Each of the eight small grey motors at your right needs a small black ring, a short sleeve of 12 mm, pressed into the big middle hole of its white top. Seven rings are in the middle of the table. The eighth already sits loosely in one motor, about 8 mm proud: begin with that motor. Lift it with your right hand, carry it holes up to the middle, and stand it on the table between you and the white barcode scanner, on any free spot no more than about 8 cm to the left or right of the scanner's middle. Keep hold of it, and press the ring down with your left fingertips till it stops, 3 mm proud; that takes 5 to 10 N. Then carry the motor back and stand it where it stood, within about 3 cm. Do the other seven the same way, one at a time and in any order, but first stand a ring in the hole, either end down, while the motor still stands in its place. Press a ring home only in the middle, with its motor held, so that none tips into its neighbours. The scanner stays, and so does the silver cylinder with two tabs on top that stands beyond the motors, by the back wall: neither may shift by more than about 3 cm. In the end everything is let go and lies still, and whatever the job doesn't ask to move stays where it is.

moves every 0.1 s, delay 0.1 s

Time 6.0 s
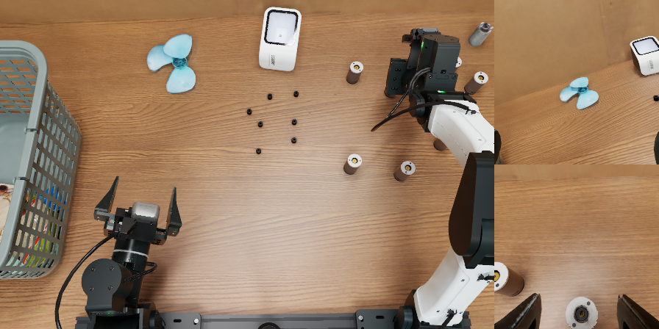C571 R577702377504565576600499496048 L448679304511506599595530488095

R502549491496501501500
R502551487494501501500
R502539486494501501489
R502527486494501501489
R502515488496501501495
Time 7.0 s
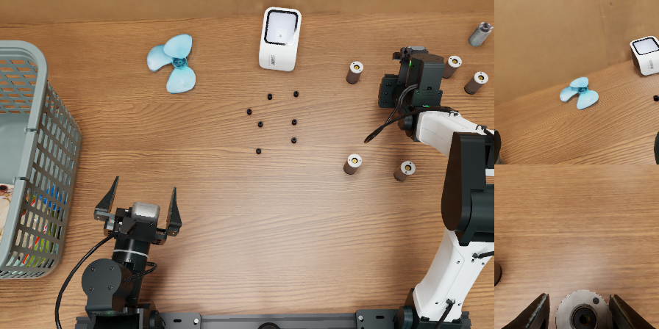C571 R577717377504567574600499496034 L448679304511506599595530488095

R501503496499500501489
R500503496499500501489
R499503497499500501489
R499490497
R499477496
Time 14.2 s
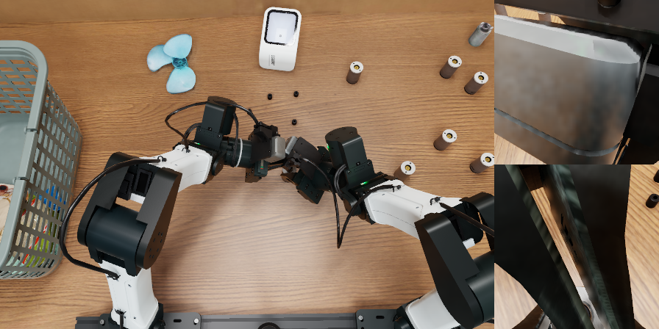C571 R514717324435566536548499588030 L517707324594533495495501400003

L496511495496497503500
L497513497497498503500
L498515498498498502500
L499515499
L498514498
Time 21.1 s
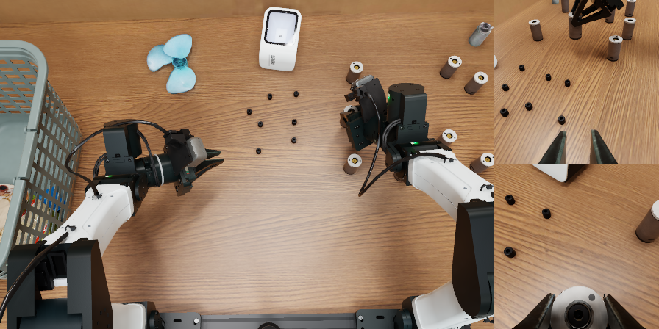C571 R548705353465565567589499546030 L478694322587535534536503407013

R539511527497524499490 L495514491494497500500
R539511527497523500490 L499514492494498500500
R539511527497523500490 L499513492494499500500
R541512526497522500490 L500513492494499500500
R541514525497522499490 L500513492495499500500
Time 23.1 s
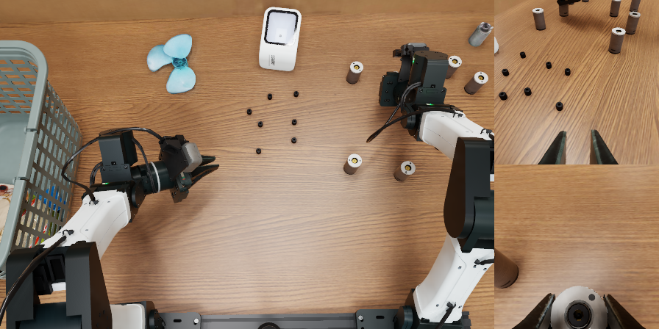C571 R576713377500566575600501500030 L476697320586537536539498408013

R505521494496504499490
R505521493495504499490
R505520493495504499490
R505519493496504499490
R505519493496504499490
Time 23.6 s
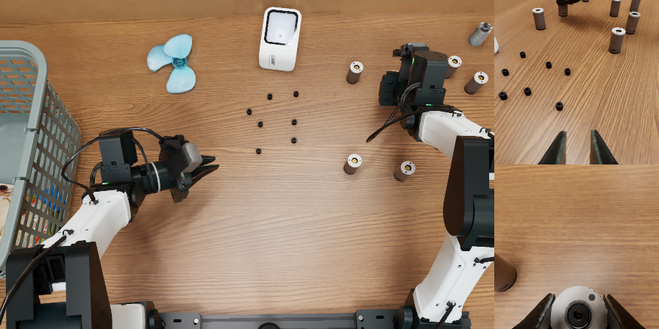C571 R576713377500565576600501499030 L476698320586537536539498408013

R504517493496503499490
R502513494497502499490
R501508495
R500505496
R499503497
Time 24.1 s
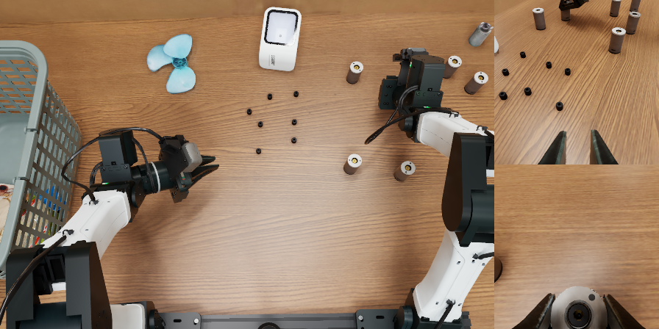C571 R577717376503567574600500496030 L476698320586537536539498408013

R499503498
R499503498
R499503498
R499502498
R500502498
R500502498
R500502498
R500502498
R500502498
R500502498
R499502498
R499502498499500500524
R500502498499500500524
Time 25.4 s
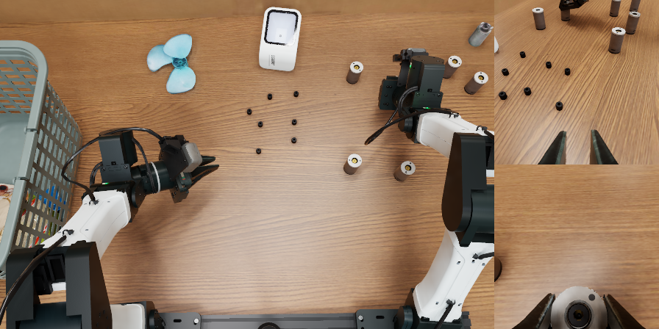C571 R577717376503567574600500496034 L476698320586537536539498408013

R500500500500500500515
R500494505
R500494506
R500494505
R500479505
R500464505
R498448506503499500500
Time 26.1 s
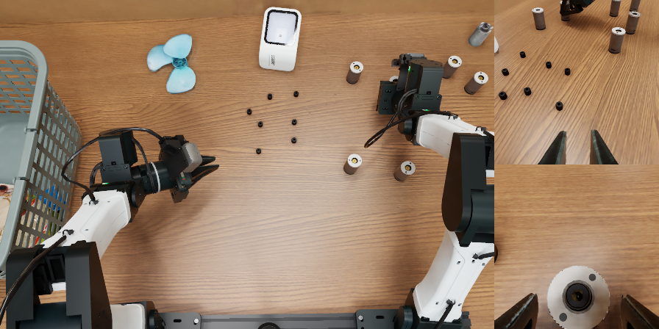C571 R577720374503570572600500496052 L476698320586537536539498408013

R496427513508498500500
R485425516511496500500
R474436514510494500500
R461457509507491500475
R454470507505490500475
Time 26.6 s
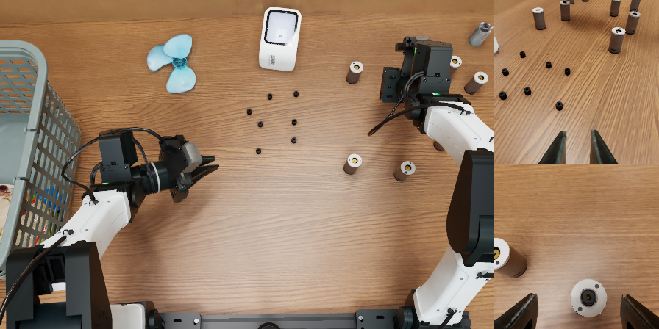C571 R573705374501571570600500499046 L476698320586537536539498408013

R454476506505491500488
R455477507506491501500
R456479507506491501500
R456482507506491501500
R456485508506491501500
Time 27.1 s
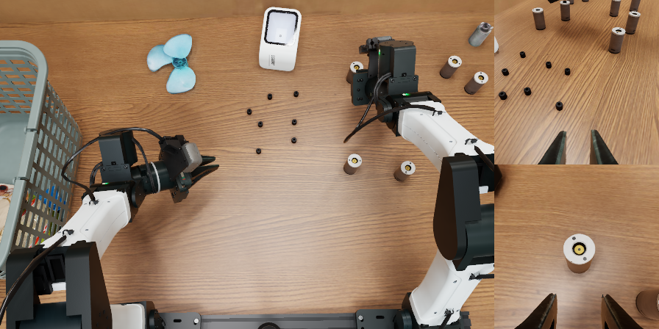C571 R555705373491571570599500512028 L476698320586537536539498408013

R455489508505491501500
R455496508504491501500
R456502507503492501500
R456507505502492501500
R457507505502492501500
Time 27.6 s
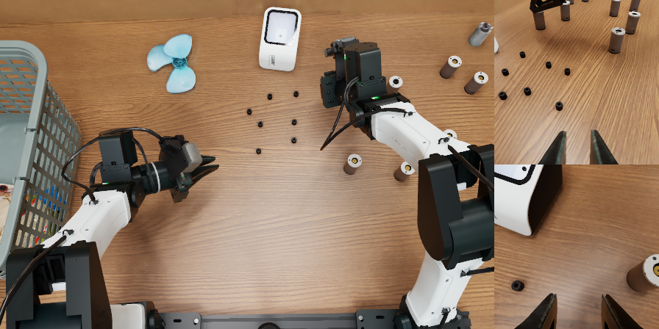C571 R538706373482569570597500525028 L476698320586537536539498408013

R461506507502493501500
R466506507502494501500
R473505507503496501500
R479505506503497501500
R483506506502497501500
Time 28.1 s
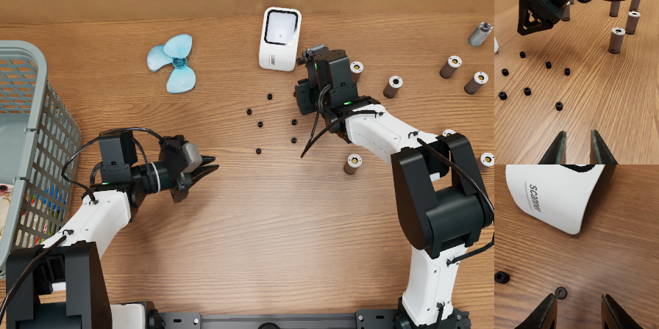C571 R526712373476569568594500533028 L476698320586537536539498408013

R486508505502497501500
R488508505502498501500
R490507504
R492508503
R493505502
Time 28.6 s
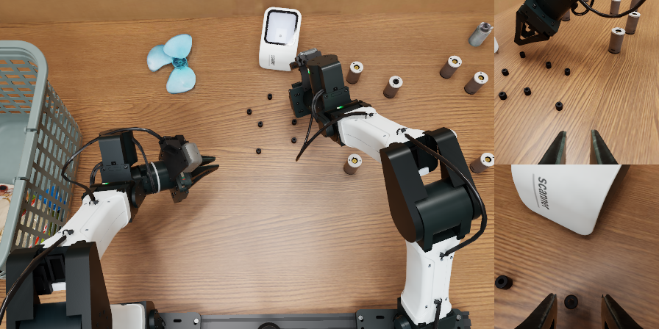C571 R523716374475568569594500535028 L476698320586537536539498408013

R494506501
R494507501
R494509501
R494512499
R495509498
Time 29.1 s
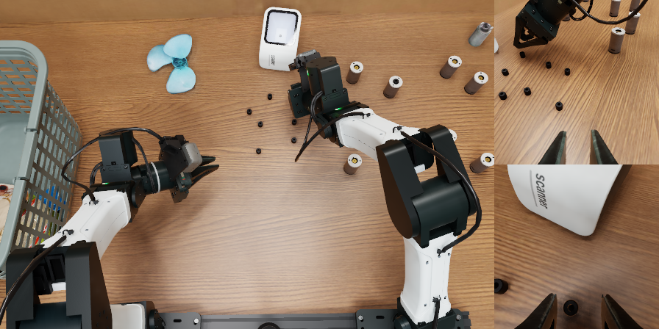C571 R523718375474567570594500535028 L476698320586537536539498408013

R495506498
R495504498
R495504498
R495504498
R495504498
R496504498
R497503498
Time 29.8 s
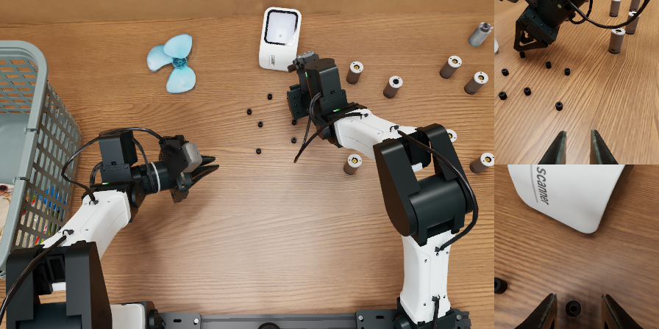C571 R522719375474567569594500535028 L476698320586537536539498408013

R499501499
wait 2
R499506499
R498512500
R498515499499499500500
R499515497
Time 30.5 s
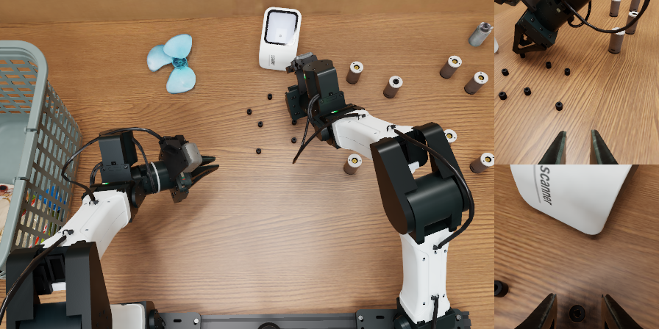C571 R521721375474567570593500536028 L476698320586537536539498408013

R500509498
R500505498
R500504498
R500504498
R501503498498499500479
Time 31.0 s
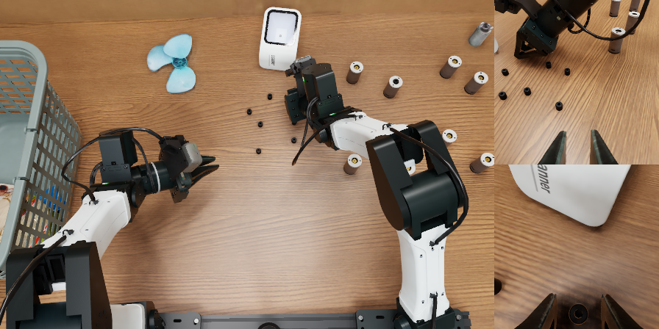C571 R521723375474567570593500536028 L476698320586537536539498408013

R500503498498499500479
R500502498499500500491
R501502498
R501502498
R501502498
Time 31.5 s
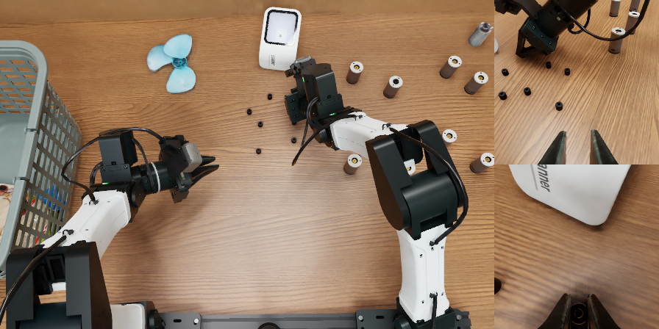C571 R521724375474567569593500536011 L476698320586537536539498408013

R501489498
R501476498
R506467490
R509460485
R514456480505502502490
R517453478507503502490
R519456476507503502504
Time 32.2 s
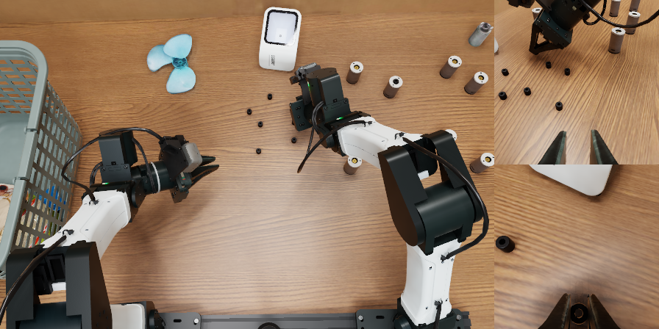C571 R524720366475572565593500536011 L476698320586537536539498408013

R520461476507503502500
R521464476507504502490
R523465477507504502490
R524466476507505502504
R524466476507505502500
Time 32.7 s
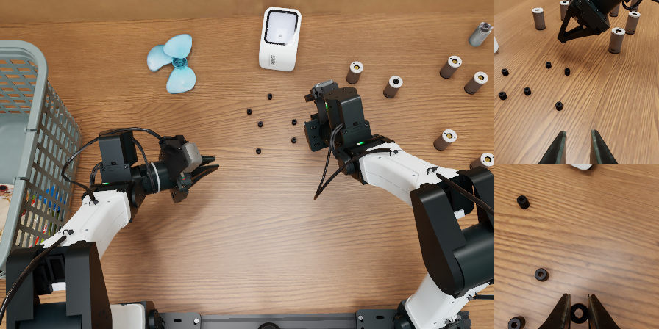C571 R531713351476571566594500535011 L476698320586537536539498408013

R524468476507505502490
R525470475506505502490
R525474473505505502504
R525476472505505502500
R521478476505504502490
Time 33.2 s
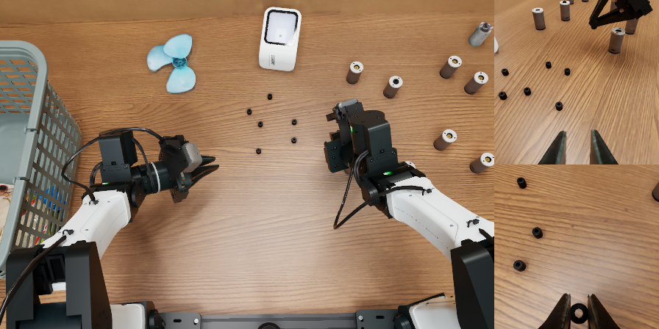C571 R540706338478569568595500531011 L476698320586537536539498408013

R519481479505504501490
R515485484505503501504
R514487487504503501500
R513491489504503501490
R512493490504502501490
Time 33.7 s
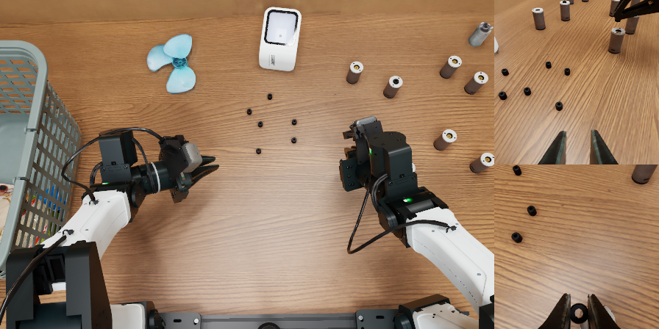C571 R546704329480568570596500528011 L476698320586537536539498408013

R508497494504502501504
R505498500505501501500
R504498503505501501490
R504497503503501501490
R504500503502501500504
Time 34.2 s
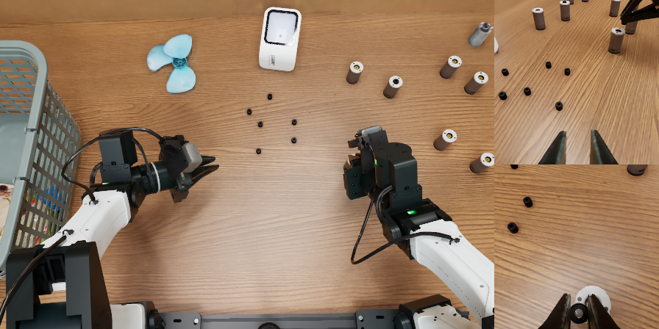C571 R548705326480567571596500527011 L476698320586537536539498408013

R503501503
R503503503503501500490
R503503503
R503500503502501500504
R503497502
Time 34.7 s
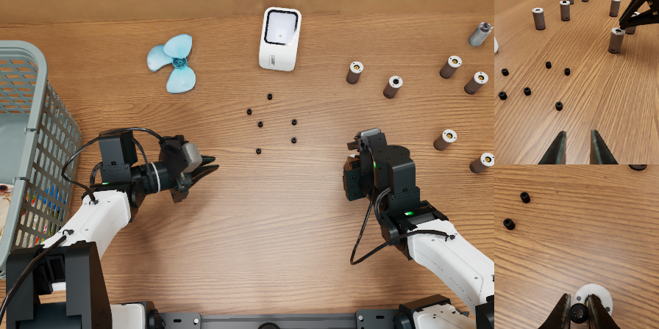C571 R548708326480567571596500527011 L476698320586537536539498408013

R503495503503501500490
R503494503
R503494503503501500504
R503494504
R503494503502501500490
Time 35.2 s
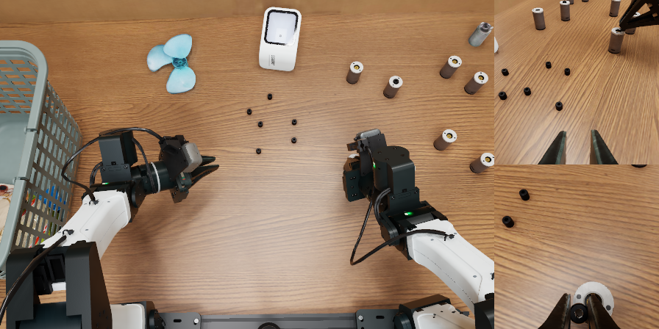C571 R548709326480567571596500527011 L476698320586537536539498408013

R502495502
R501496502502500500504
R501496502
R500496501501500500490
R500498500
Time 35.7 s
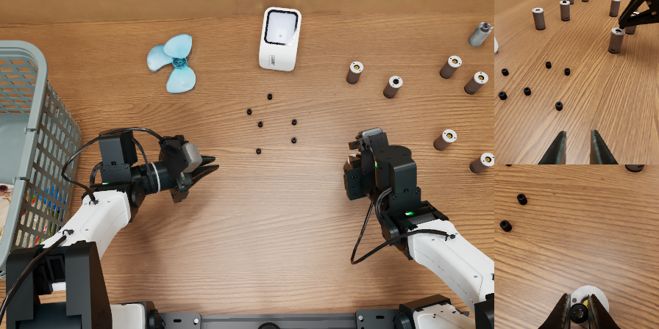C571 R549708327480566572596500527011 L476698320586537536539498408013

R500499500500500500504
hold
R500500500500500500490
R501502502
R503504503499501500504
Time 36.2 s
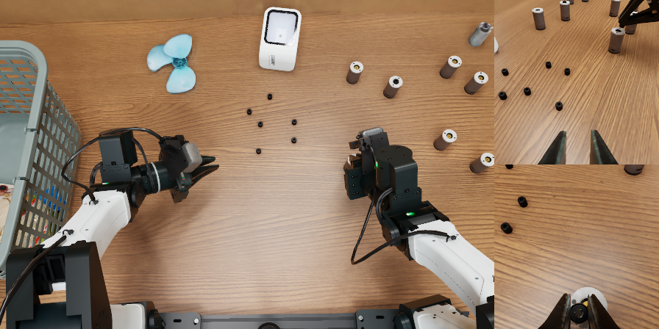C571 R549707327480566573596500527011 L476698320586537536539498408013

R504505505
R503508505499502500490
R502509506
R501507504499501500504
R501506502
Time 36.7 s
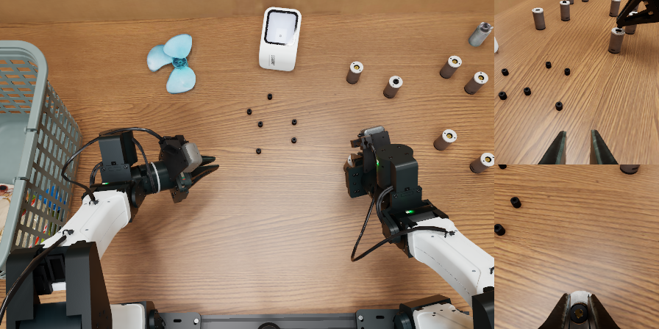C571 R550709328481566573597500525011 L476698320586537536539498408013

R501504502499501500490
R501504502
R501504502499501500504
R500502502
R500500502500500501490
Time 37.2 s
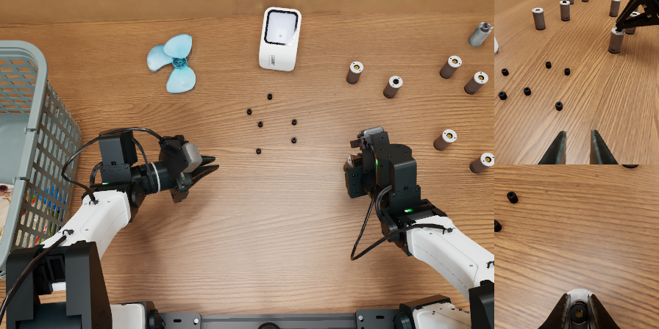C571 R550710328482567572597500525011 L476698320586537536539498408013

R500498502
R500498501500500500504
R499498501
R499498501501500500490
R499498501
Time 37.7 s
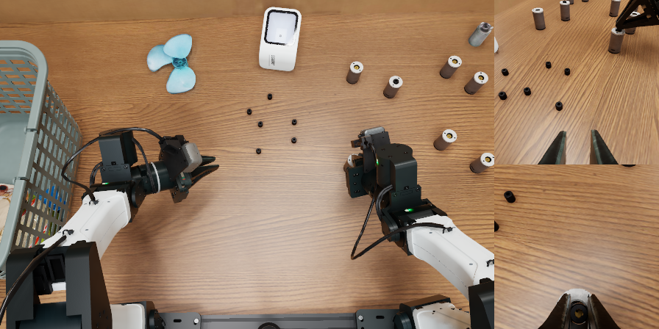C571 R550710328482567572597500524011 L476698320586537536539498408013

R499498501500500500504
R499498501
R499498501501500500490
R498499502
R497501502500500500504
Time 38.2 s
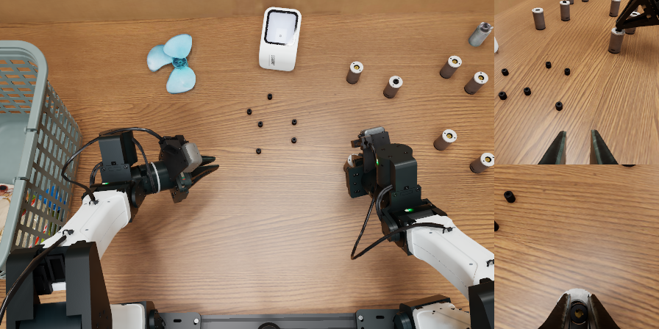C571 R550710328482567572597500524011 L476698320586537536539498408013

R498502502
R498502502500500500490
R498501501
R498501501500500500504
R498500501
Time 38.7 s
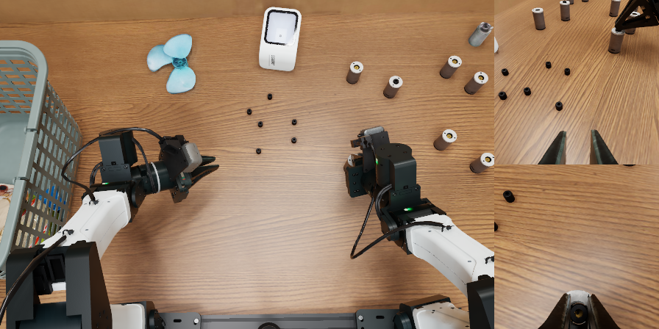C571 R550711328482567572597500524011 L476698320586537536539498408013

R498500501500500500490
hold
R499500501500500500504
hold
R500499501500500500490
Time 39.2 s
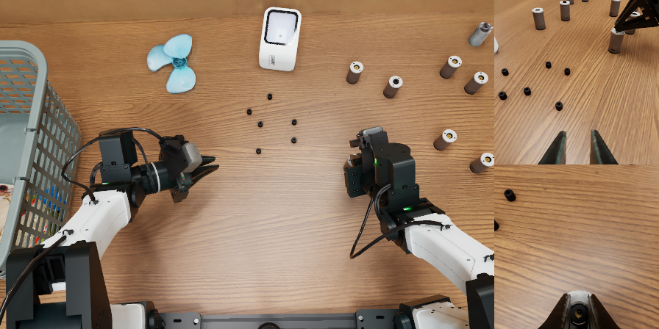C571 R550711328482567572597500525011 L476698320586537536539498408013

hold
R500499500500500500504
hold
R500500499500500500490
hold
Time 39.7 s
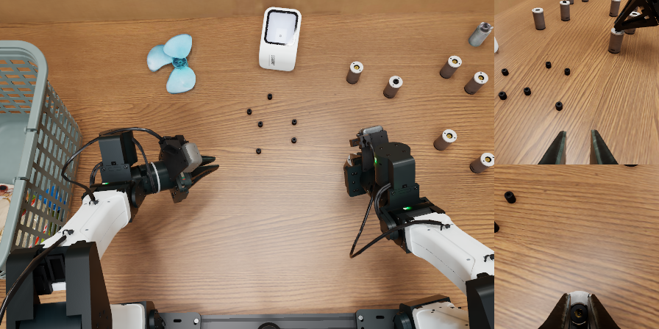C571 R550711329482567572597500525011 L476698320586537536539498408013

R500500499500500500538
R500500500500500500538
R500500499500500500524
hold
hold
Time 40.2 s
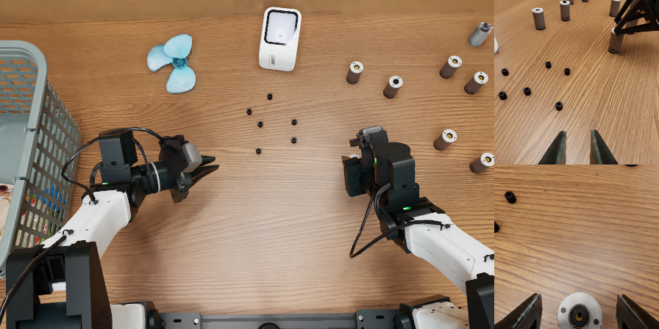C571 R550711329482567572597500525047 L476698320586537536539498408013

hold
R501505498
R501509496
R502513495
R503521491496500499500
R503525488495500499500
R503524489495500499500
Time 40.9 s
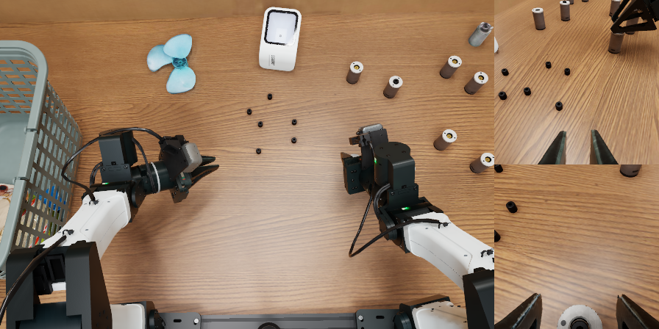C571 R549711331481564574597500525047 L476698320586537536539498408013

R503523489495500499500
R503523489495500499500
R503520489496500499500
R503517489496500499500
R503515489496500499500
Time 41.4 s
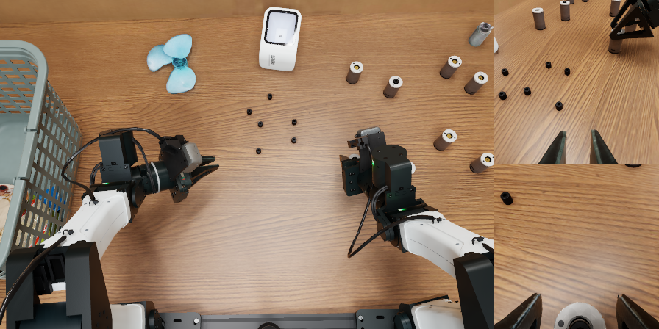C571 R549714330481564574597500525047 L476698320586537536539498408013

R503514489496500499500
R503514489496500499500
R503514489496500499500
R502511492496500499500
R501505496
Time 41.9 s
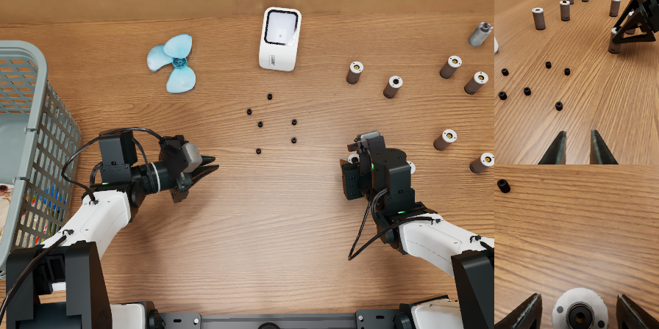C571 R550717328482566572597500525047 L476698320586537536539498408013

R501502498
R501502498
R501502498
R501501499
hold
hold
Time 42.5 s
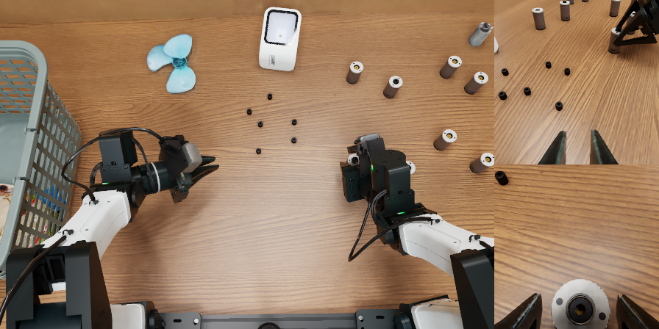C571 R550718328482567572597500525047 L476698320586537536539498408013

hold
hold
R500499501501500500470
R500499501501500500470
R500499500501500500486
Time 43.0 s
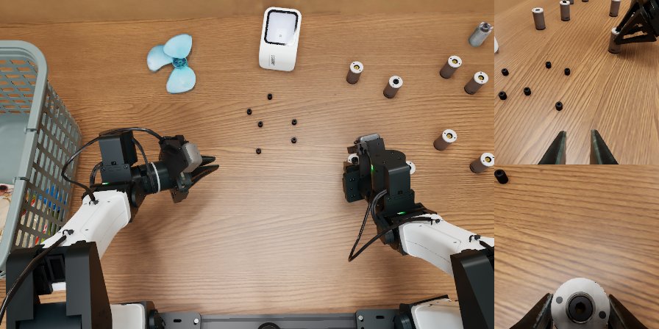C571 R550718328482568571597500525031 L476698320586537536539498408013

R500499501501500500489
R500499500501500500489
R500499500501500500489
R500486500
R500473500
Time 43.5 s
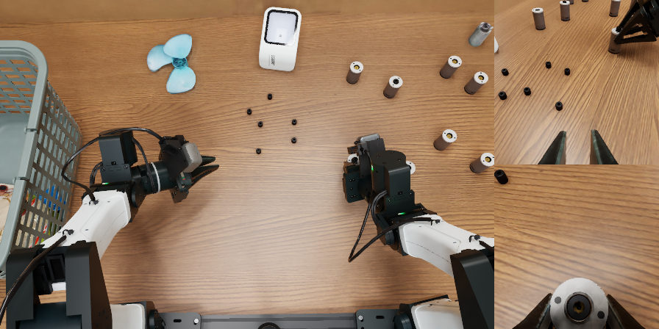C571 R550718327482568571597500525030 L476698320586537536539498408013

R490464501501494501490
R478456509505488502490
R465457515508480503490
R455464512508475503490
R452474507507472502490
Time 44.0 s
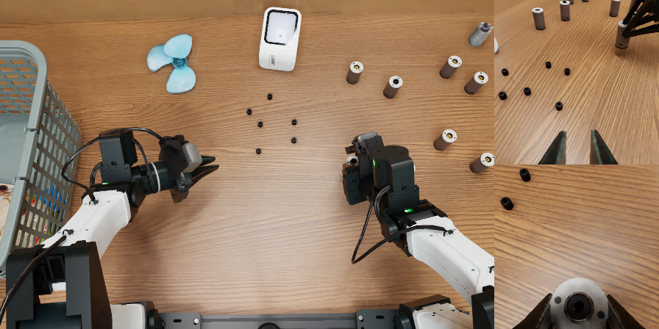C571 R548712324478572566595500531030 L476698320586537536539498408013

R452479504506471502490
R453484503504470502490 L513502502500506500493
R453486502504470502490 L527504504500512500493
R451486502504470502490 L538505507500519500500
R450486501504469503490 L543501509503523500500
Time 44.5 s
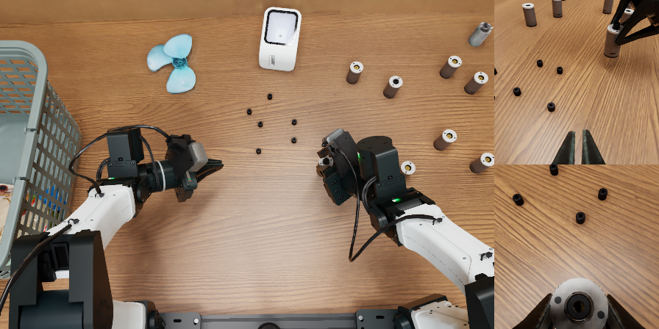C571 R532709324456570555578500562030 L480700320588538528533494406003

R453488501504471503490 L541500509505524499500
R456490500504473503490 L539499508507523498500
R467489501504481503490 L526497507509516498500
R473491502504485504490 L520496506509512498500
R476492503504487504490 L518496504507510498500
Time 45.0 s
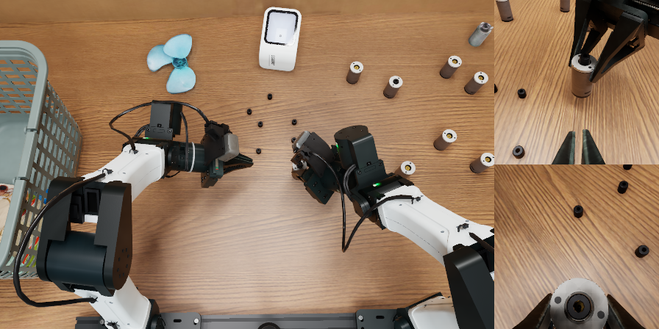C571 R520711323442571541558501581030 L494703322592539504508492401003

R478497504504488504490 L521500504505509498500
R481499505504490504490 L521502503504508498500
R485500506504492504490 L519503502503505498500
R487500505503494503490 L517502504503503498500
R488500503502495503490 L514502502
